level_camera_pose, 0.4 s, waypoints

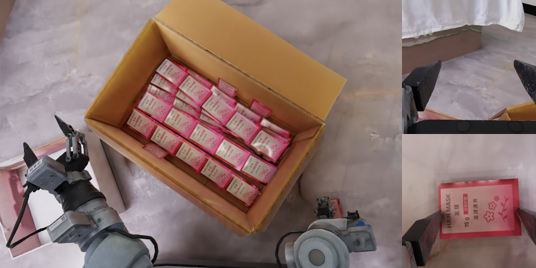R 280 841 -142, 37 93 8, 22 0 -98, 81. L -350 542 60, -63 25 73, 76 -1 65, 78. Camera 871, -8 99 10, 100 8 0
R570710214537593508522500402081 L412635265437525573576499565078

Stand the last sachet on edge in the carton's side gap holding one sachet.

R561675236525593527519523405076 L412635265437525573576499565079
